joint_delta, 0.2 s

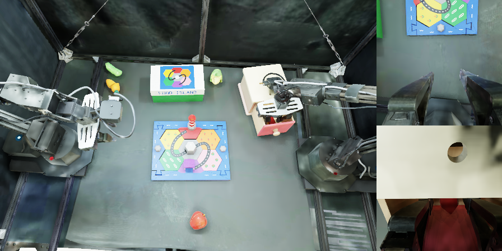R joints -40 -8 49 0 50 40, 146 -281 44, -1 0 -100, 20 -98 0, 40. L joints -7 -43 42 7 67 -14, 0 249 210, 8 -41 -91, -99 -10 -4, 36. Camera -271 19 890, 41 1 -91, 5 -100 1

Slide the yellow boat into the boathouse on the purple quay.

R503499503500498502501 L500500500500500500501
